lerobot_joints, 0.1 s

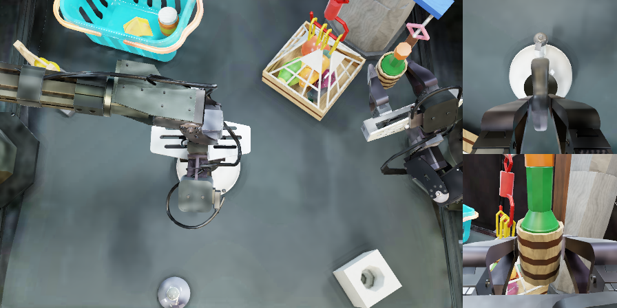R joints 39 -13 66 -74 102 137, 95 -271 207, 95 31 2, 31 -94 15, 40. L joints -3 19 -4 1 76 86, -18 27 119, 2 -1 -100, 1 100 -1, 14. Camera -242 -14 848, 29 0 -96, 0 -100 0
{"right_j1.pos": 38.6, "right_j2.pos": -12.9, "right_j3.pos": 66.5, "right_j4.pos": -74.3, "right_j5.pos": 101.9, "right_j6.pos": 137.1, "right_grip.pos": 66, "left_j1.pos": -2.6, "left_j2.pos": 19.0, "left_j3.pos": -4.5, "left_j4.pos": 0.8, "left_j5.pos": 75.6, "left_j6.pos": 86.3, "left_grip.pos": 24}

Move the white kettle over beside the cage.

{"right_j1.pos": 38.6, "right_j2.pos": -12.8, "right_j3.pos": 66.5, "right_j4.pos": -74.2, "right_j5.pos": 101.8, "right_j6.pos": 137.0, "right_grip.pos": 0, "left_j1.pos": -2.9, "left_j2.pos": 19.1, "left_j3.pos": -4.6, "left_j4.pos": 0.3, "left_j5.pos": 76.0, "left_j6.pos": 86.6, "left_grip.pos": 0}
